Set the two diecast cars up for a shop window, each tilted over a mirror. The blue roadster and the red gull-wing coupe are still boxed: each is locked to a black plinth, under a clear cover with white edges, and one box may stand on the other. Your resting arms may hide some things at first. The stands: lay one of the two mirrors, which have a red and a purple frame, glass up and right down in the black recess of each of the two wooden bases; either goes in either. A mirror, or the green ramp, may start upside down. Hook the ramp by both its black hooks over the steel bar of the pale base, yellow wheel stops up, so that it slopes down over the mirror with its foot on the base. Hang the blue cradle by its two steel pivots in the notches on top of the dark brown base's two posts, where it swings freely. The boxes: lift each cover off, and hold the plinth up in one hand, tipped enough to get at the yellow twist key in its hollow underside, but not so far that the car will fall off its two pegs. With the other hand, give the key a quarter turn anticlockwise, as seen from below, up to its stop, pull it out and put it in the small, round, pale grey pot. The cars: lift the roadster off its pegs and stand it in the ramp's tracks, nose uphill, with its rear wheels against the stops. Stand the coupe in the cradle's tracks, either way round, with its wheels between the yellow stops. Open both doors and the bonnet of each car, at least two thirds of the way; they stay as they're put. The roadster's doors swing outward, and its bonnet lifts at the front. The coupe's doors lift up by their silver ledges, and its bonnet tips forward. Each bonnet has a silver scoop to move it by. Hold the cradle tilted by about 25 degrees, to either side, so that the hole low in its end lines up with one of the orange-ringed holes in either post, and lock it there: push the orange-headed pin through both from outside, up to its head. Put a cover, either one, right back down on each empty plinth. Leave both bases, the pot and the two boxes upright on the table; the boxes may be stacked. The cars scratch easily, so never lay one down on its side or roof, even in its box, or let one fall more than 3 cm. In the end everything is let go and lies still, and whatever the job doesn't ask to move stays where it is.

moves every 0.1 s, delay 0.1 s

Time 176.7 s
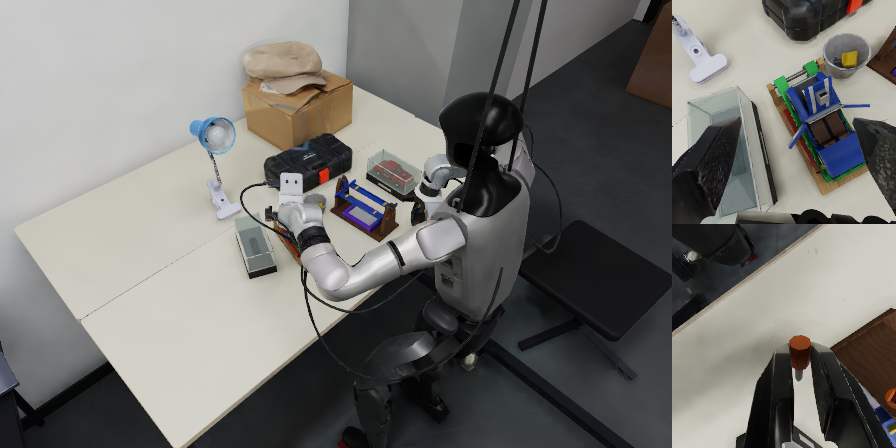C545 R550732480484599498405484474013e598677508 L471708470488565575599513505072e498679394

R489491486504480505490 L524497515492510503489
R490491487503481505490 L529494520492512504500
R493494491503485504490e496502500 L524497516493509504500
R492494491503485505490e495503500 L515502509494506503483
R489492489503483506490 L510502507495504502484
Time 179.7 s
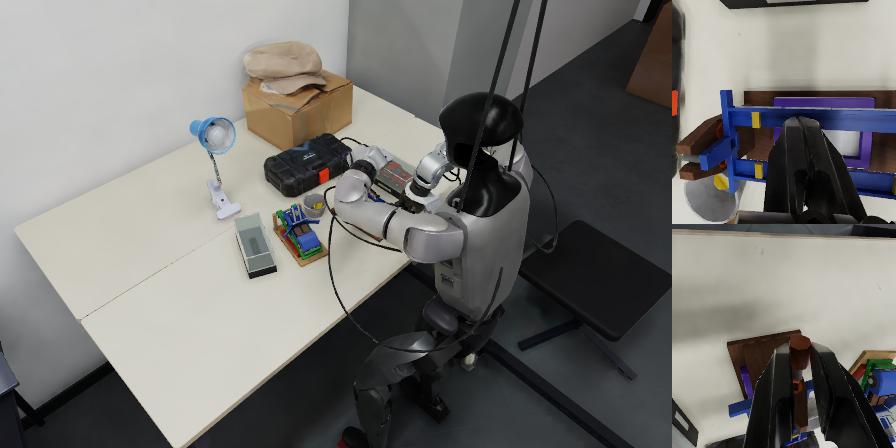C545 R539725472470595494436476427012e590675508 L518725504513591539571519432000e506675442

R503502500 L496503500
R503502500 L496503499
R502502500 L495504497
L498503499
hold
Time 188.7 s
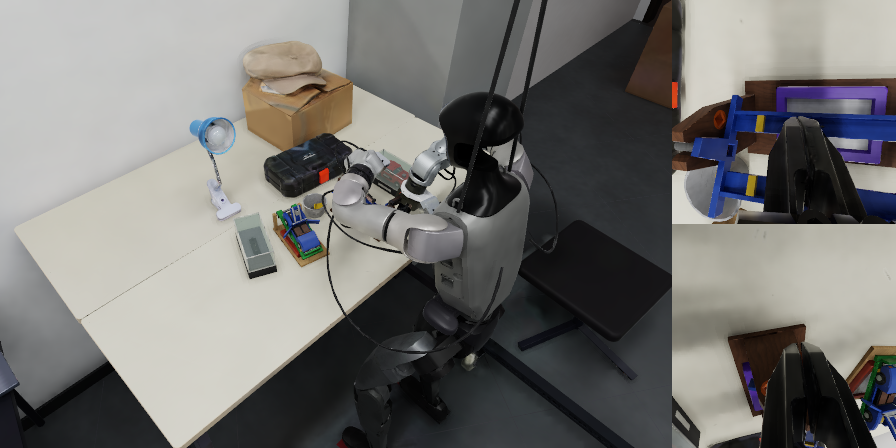C545 R537726475472596493434476428003e590675508 L516727503511591540571521432000e505676441

R496497502
R497497502
R497497502
R497497501
R497497502
R497497501
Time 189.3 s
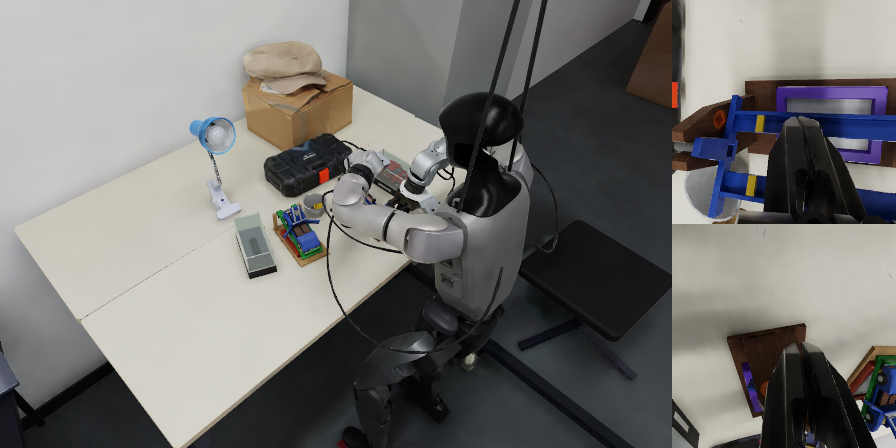C545 R537726475472596493434476429003e589675508 L516727503511591540571521432000e505676441

R498498501
R499499501
hold
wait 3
R511496492499503501500 L504488504
R523492484497506502500 L508475508
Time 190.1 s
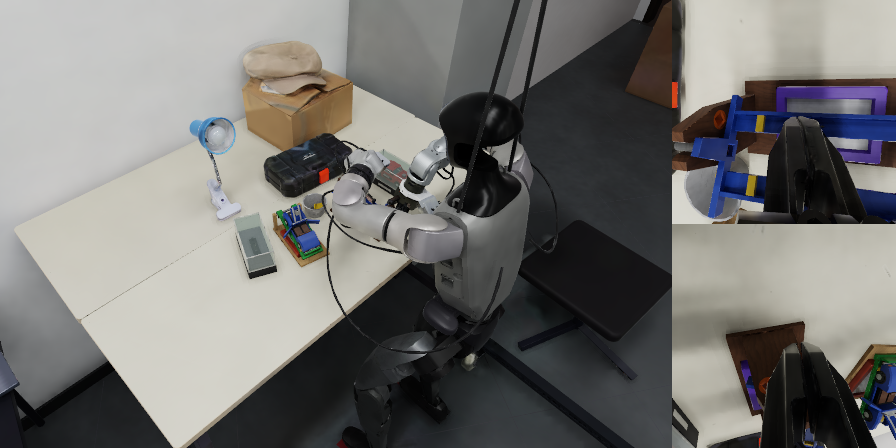C545 R536725475472596494434476429003e590675508 L516726503511591539570520432000e505676441

R523494483497504501500 L505476508
R520498488493508502500 L498486506502497500500
R518499494490514504500 L496494503502497500500
R517499498488517505508 L496495503
R512498499488516506508 L496496503
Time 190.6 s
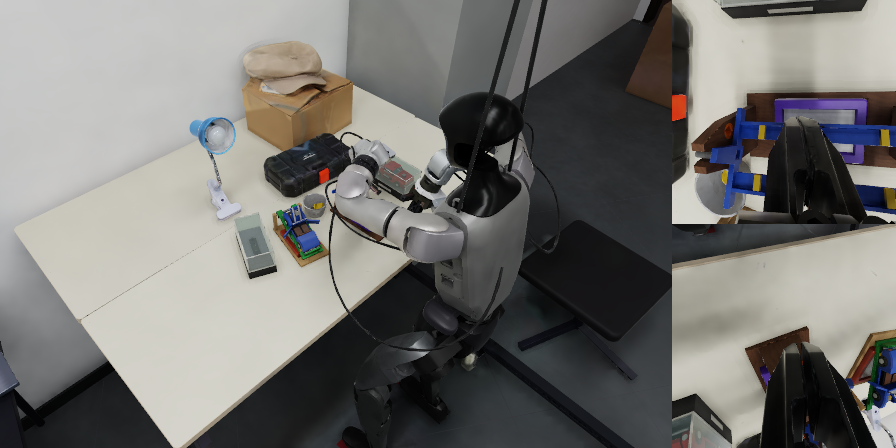C545 R544722473465593492425467443004e599674508 L519721505512592538570519431000e507673443

R509499502487517506505 L496496503
R508500504486517505500 L496496503
R507501503487516505508 L497497502
R507502502488514504508e522499491 L497497501
R506502502489513504513 L498498501
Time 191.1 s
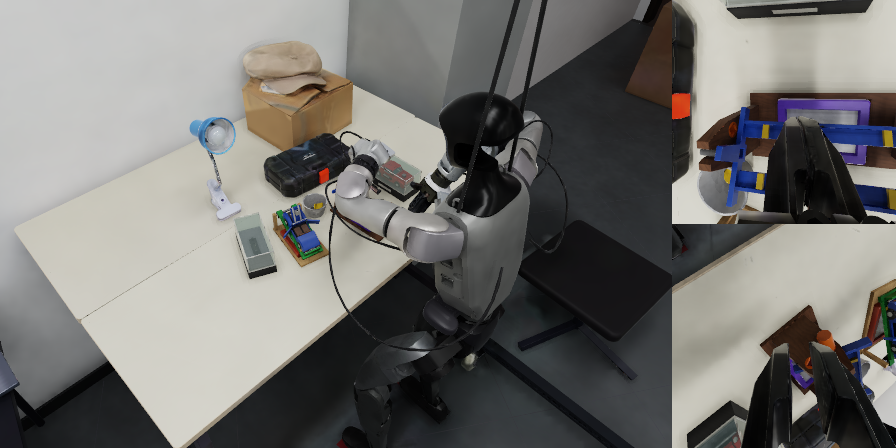C545 R546720477452587490418451471016e612671505 L519721505512591539571520432000e507673443

R504501504490513504509
R504500506489515505500
R505502507487517505500
R505502506488516504511
R504502504489513504511
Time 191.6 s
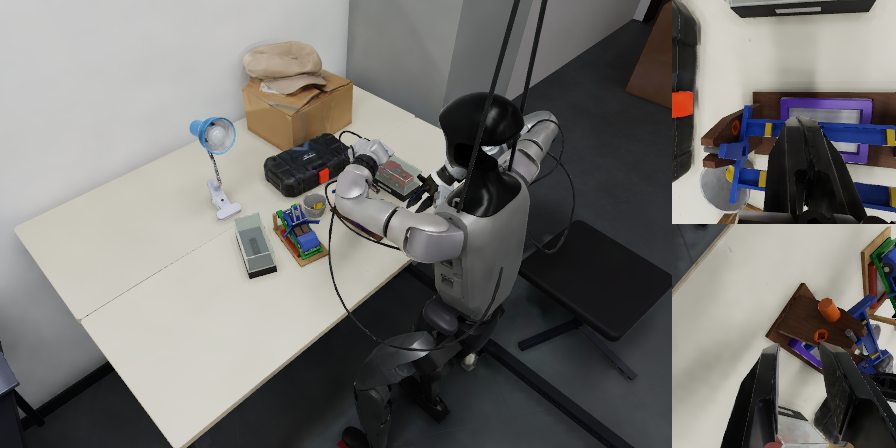C545 R546719482442581491419441499029e619669501 L518720505511591540571521433000e507672443

R505503504489513503511
R506504505488514503507
R505505508487517504500
R505505511486518505500
R505505510486517504506
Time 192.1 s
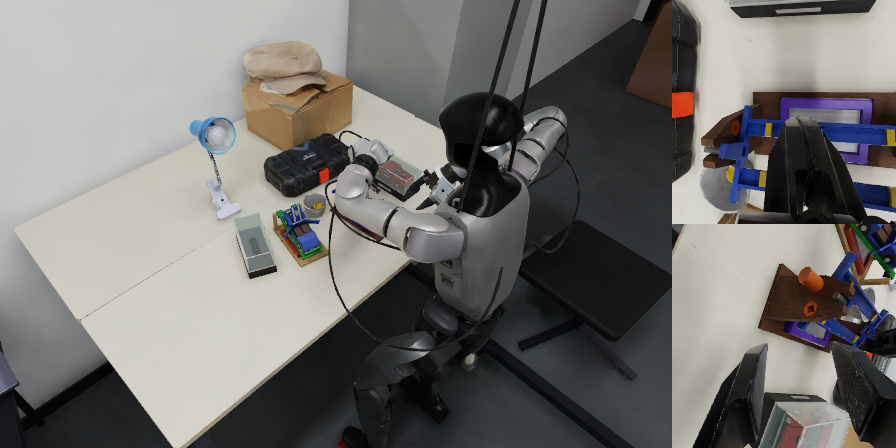C545 R546718487432573495428435524043e622664499 L518720505511591540571521433000e507672443

R505505508487516504506
R505505505488514503513
R506506505489513502511
R506506508488515503506
R506507510486518504500
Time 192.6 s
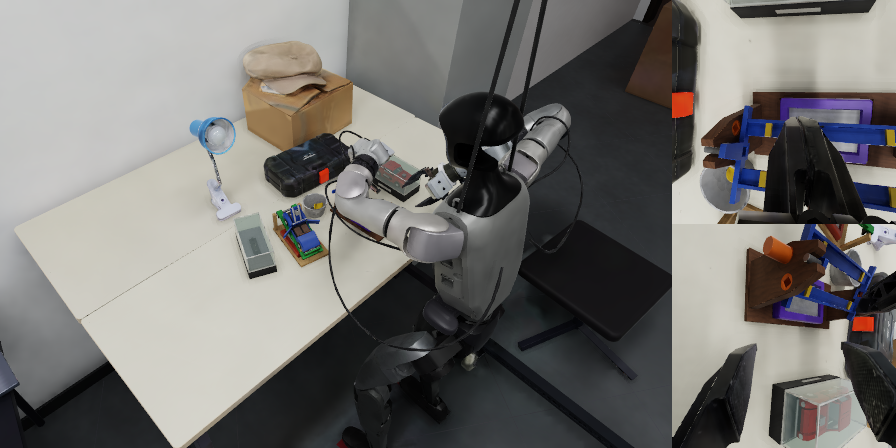C545 R545717493426567501442434548058e623662498 L518720505511591540571521433000e507672443

R505506512485520505500
R505506513485520505500
R505506509488515503516
R506507505490511501516
R505507506489513502509
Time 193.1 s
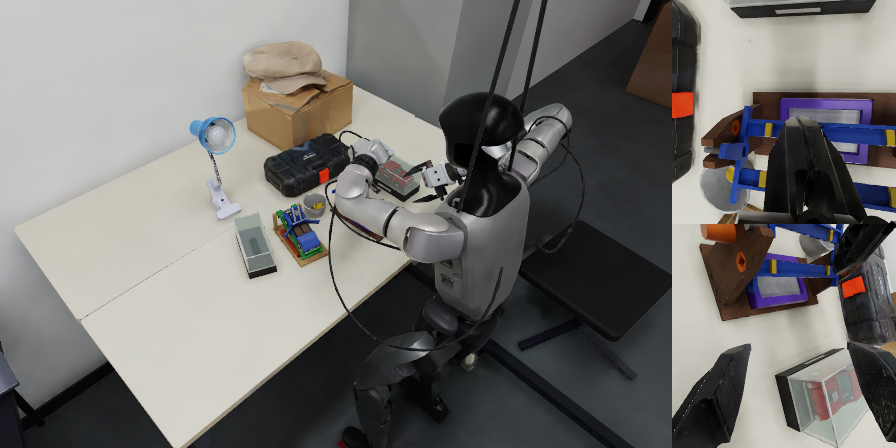C545 R545717500421561511463439570070e623662497 L518720505511591540571521433000e507672443

R505507509487517504500
R506507512486519505500
R506506513486520505500
R505506512487518505508
R505506510487516504508
